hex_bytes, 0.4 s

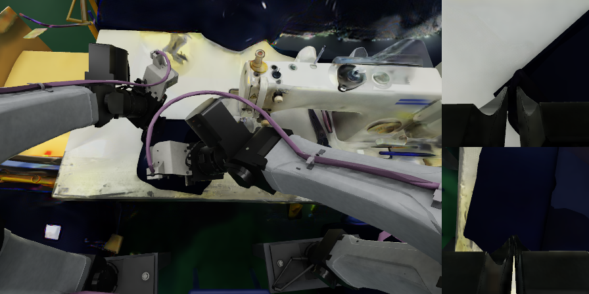R -39 512 158, -62 78 9, -13 -21 97, 0. L -155 534 304, 37 80 47, 74 5 -67, 10. Camera 564, 4 92 38, 100 -4 0

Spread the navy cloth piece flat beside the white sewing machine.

7FC7F98017F5805807FFF7F77F87FA8168027FDFFF
